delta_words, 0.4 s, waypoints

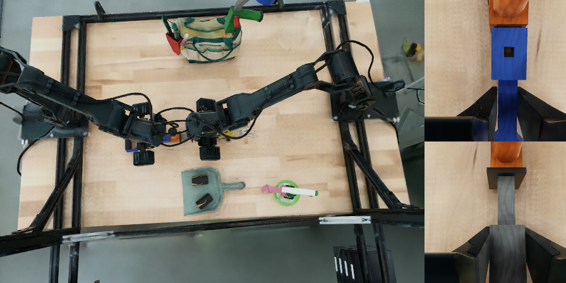R -51 957 231, -50 87 -4, -8 0 100, 26. L -192 956 220, 26 97 2, 8 0 -100, 14. Camera 986, 0 98 22, 100 1 0

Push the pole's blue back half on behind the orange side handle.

R tipaway 0 open 18 L right 2 tipaway 0 open 15
